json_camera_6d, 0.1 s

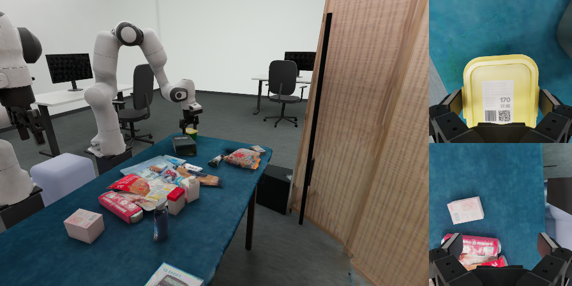R -529 -8 681, 2 92 39, -86 -18 47, 85. L -161 -74 1526, 0 92 38, -67 29 -68, 85. Camera 568, 0 -92 -38
{"right": {"position": [-0.529, -0.008, 0.681], "rotation": [-0.505, 0.349, -0.789, -0.863, -0.178, 0.473], "gripper": 0.085}, "left": {"position": [-0.161, -0.074, 1.526], "rotation": [0.741, 0.255, -0.621, -0.672, 0.286, -0.683], "gripper": 0.085}}

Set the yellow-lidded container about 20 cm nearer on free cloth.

{"right": {"position": [-0.529, -0.008, 0.681], "rotation": [-0.505, 0.349, -0.789, -0.863, -0.178, 0.473], "gripper": 0.085}, "left": {"position": [-0.162, -0.101, 1.515], "rotation": [0.742, 0.257, -0.620, -0.671, 0.287, -0.684], "gripper": 0.085}}
